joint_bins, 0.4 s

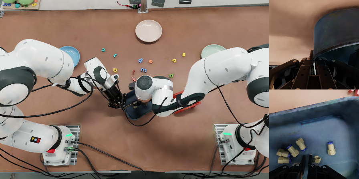R joints 42 32 27 -118 -25 145 67, 205 20 24, -1 -1 -100, 32 -95 1, 11. L joints -14 17 -29 -145 -60 133 -17, 164 140 58, -60 -45 -66, 49 -86 14, 5. Camera -50 57 1034, 33 1 -94, -1 -100 -2

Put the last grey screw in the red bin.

128 127 128 127 128 128 128 33 128 128 128 128 128 128 128 0
